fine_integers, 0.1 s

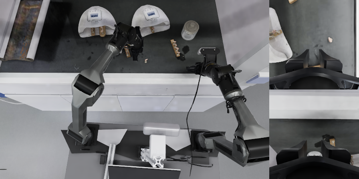R 332 -249 97, 53 4 -85, -6 100 1, 29. L 431 35 83, 26 -29 -92, -96 3 -28, 23. Camera -44 40 852, 31 2 -95, 5 -100 0
33211,-24935,9741,-723,25805,303,2875,43125,3532,8282,20925,-22506,6136,2314

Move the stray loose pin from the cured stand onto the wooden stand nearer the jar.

33195,-24930,9754,-719,25815,295,2866,45487,5176,8744,20239,-26959,5480,2404
